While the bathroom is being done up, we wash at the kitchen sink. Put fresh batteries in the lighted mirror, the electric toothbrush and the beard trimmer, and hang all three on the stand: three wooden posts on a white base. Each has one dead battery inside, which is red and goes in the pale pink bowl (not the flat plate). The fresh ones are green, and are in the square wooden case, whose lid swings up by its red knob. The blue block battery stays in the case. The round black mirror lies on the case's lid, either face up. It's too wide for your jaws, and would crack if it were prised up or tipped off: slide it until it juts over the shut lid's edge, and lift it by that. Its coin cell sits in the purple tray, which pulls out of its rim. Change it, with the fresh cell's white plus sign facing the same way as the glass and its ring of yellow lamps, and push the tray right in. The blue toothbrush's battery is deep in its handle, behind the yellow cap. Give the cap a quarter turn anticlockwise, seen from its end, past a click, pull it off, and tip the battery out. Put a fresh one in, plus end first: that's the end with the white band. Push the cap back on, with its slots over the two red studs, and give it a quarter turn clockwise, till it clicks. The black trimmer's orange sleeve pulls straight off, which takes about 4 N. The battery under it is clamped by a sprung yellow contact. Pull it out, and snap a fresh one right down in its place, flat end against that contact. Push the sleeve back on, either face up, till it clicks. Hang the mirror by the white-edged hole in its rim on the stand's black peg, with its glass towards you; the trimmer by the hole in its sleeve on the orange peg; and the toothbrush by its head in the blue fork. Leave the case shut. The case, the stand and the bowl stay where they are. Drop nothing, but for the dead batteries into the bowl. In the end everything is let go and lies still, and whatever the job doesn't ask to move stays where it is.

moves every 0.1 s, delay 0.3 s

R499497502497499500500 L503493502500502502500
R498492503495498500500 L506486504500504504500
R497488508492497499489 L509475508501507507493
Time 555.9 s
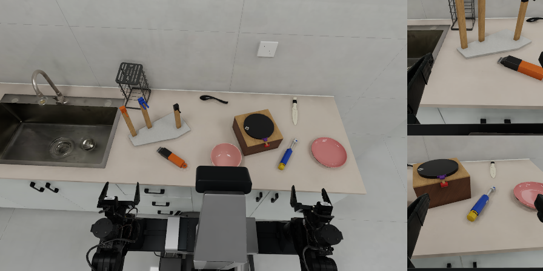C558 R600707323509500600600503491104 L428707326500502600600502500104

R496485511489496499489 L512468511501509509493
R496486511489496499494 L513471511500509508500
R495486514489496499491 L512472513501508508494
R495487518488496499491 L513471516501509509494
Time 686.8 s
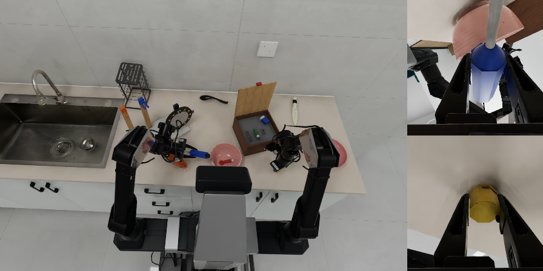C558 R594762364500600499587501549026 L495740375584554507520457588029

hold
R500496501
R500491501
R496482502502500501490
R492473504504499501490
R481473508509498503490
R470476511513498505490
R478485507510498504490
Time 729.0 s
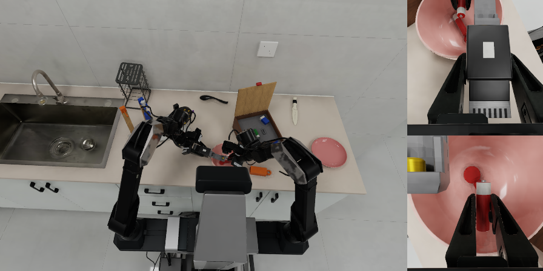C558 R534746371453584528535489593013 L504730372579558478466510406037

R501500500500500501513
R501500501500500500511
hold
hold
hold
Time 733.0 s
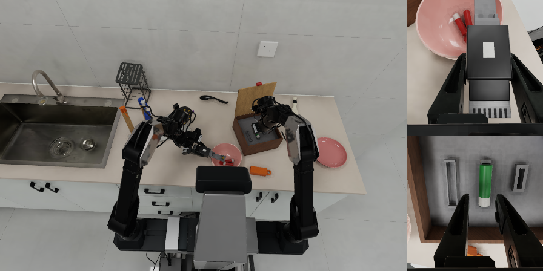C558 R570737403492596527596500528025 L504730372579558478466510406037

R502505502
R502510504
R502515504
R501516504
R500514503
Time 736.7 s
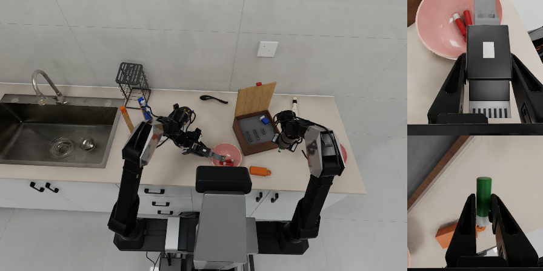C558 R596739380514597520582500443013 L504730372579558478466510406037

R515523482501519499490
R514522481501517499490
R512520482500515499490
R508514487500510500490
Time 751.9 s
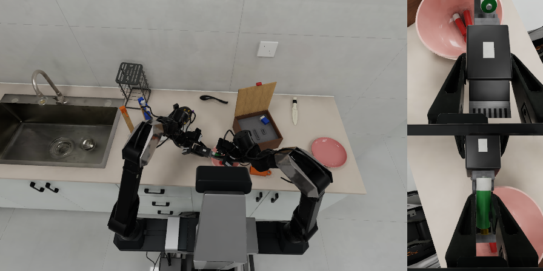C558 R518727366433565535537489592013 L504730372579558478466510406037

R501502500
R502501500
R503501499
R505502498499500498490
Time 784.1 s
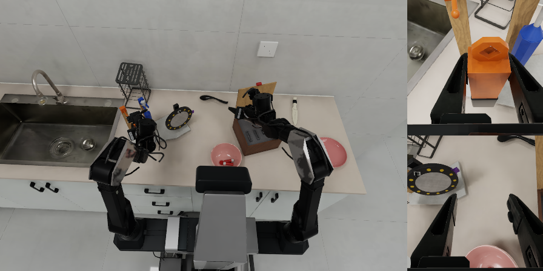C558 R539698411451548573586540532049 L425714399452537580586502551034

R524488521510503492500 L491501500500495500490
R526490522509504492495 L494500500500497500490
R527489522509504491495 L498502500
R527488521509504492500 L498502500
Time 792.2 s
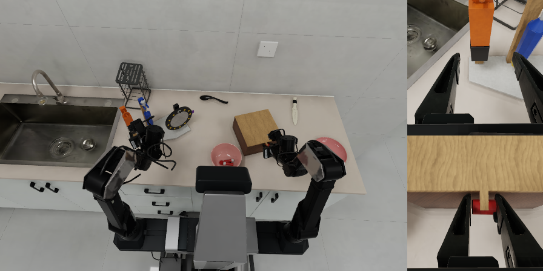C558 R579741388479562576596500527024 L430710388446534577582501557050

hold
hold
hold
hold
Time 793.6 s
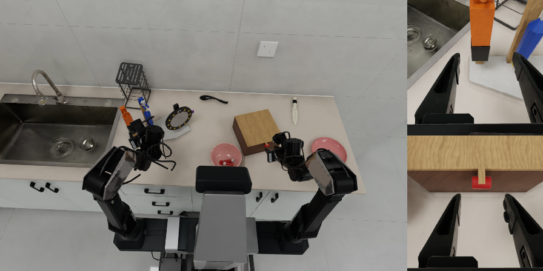C558 R582734378480563575597500526041 L430710387446534577582501557050

R504490487
R504491490
R503493491
R502494493
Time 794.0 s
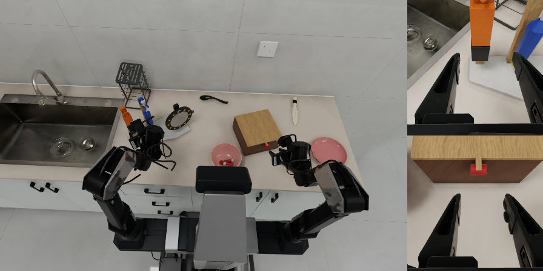C558 R584729372480563575597500526041 L430710387446534577582501557050

R501495494
R502495494
R502494494
R502495496501499501500
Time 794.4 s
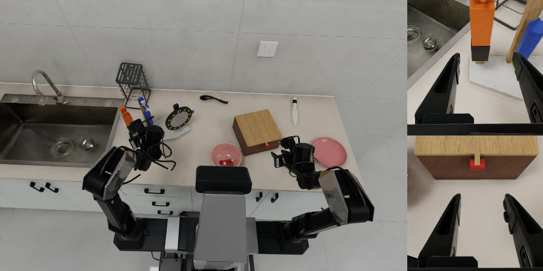C558 R585726369480562575597500526041 L430710387446534577582501557050

R500497498
hold
hold
hold
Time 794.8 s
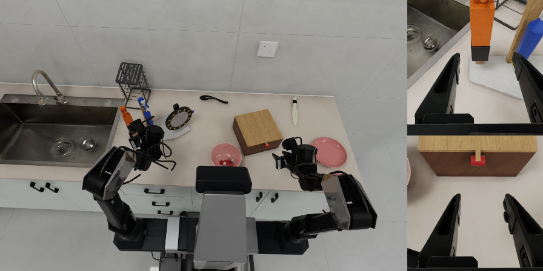C558 R585725368479562575596501527041 L430710387446534577582501557050

hold
hold
hold
hold
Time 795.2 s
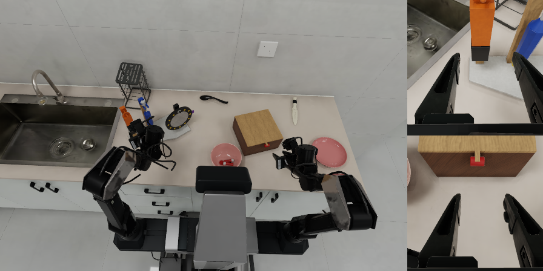C558 R585725368479562575596501527041 L430710387446534577582501557050

hold
hold
hold
hold
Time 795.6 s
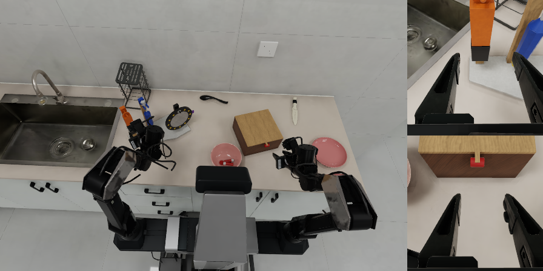C558 R585725368479562576596501527041 L430710387446534577582501557050

hold
hold
hold
hold
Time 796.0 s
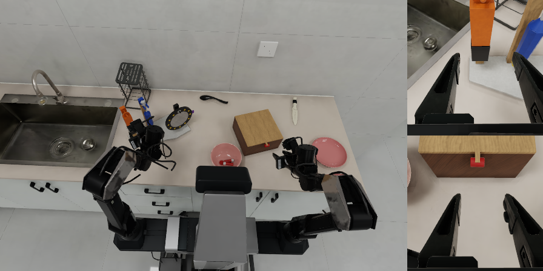C558 R585725368479562576596501527041 L430710387446534577582501557050

done
